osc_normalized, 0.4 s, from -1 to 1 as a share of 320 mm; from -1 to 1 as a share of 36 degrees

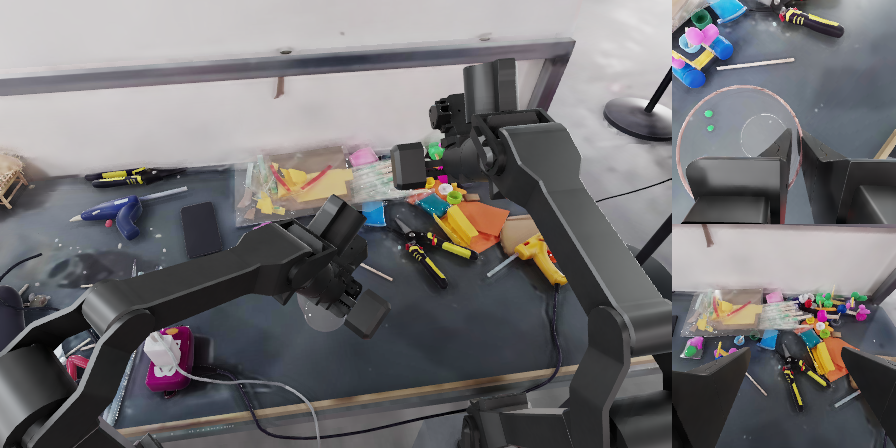R 356 -225 270, 75 1 -66, 3 -100 2, 86. L 248 -58 99, 31 -36 -88, -75 -66 0, 3. Camera -132 3 699, 66 -9 -74, -13 -99 0

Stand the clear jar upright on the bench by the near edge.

[0.000, 0.000, 0.000, 0.000, 0.000, 0.000, -0.99, -0.001, -0.001, -0.017, 0.000, 0.000, 0.000, 1.00]
